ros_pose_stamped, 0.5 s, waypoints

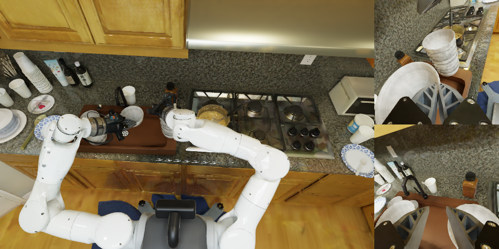R 530 106 376, 74 43 -52, 34 -90 -26, 25. L 472 217 302, 51 -63 -58, -86 -43 -29, 2. Camera -81 -24 1113, 56 -1 -83, 2 -100 2
right_pose: {position: {x: 0.5300, y: 0.1058, z: 0.3759}, orientation: {x: -0.867, y: -0.091, z: -0.448, w: 0.198}}
right_gripper: {position: 0.0249}
left_pose: {position: {x: 0.4724, y: 0.2169, z: 0.3018}, orientation: {x: 0.719, y: -0.522, z: 0.443, w: 0.118}}
left_gripper: {position: 0.0018}

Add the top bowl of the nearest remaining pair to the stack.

right_pose: {position: {x: 0.5216, y: 0.1323, z: 0.3877}, orientation: {x: -0.866, y: -0.092, z: -0.450, w: 0.200}}
right_gripper: {position: 0.0257}
left_pose: {position: {x: 0.4717, y: 0.1652, z: 0.3575}, orientation: {x: 0.688, y: -0.551, z: 0.452, w: 0.136}}
left_gripper: {position: 0.0000}
